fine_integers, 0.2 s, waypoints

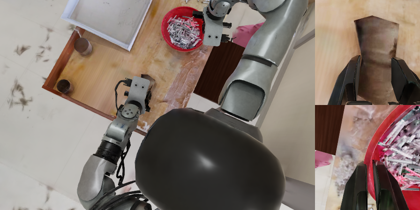R 129 -385 51, 2 2 -100, 93 36 2, 5. L 221 -115 14, 11 -67 -73, -99 -17 0, 33. Camera 106 4 704, 7 -14 -99, -88 -47 0
12852,-38456,5092,17800,25878,404,511,22095,-11459,1360,19510,-16412,7656,3347

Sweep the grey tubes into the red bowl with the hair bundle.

12990,-38169,5279,17957,25795,678,0,22109,-11457,1361,19502,-16409,7621,0
